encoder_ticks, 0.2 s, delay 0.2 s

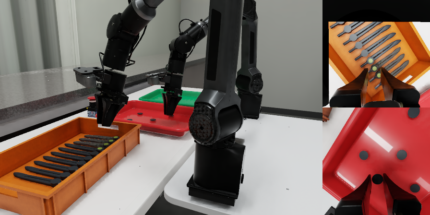R joints 46 100 -59 10 41 4, 226 -27 51, 8 21 -97, 62 -77 -12, 20. L joints -21 93 -54 20 50 -95, 298 232 89, 19 21 -96, 86 -51 6, 25. Camera -89 745 293, 39 -88 -27, -91 -41 0
2576,3188,1381,2161,2520,2090,20,1815,3102,1432,2280,2621,963,25

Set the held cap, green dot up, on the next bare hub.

2461,3043,1393,2409,2583,1911,15,1867,3013,1363,2002,2715,1136,32
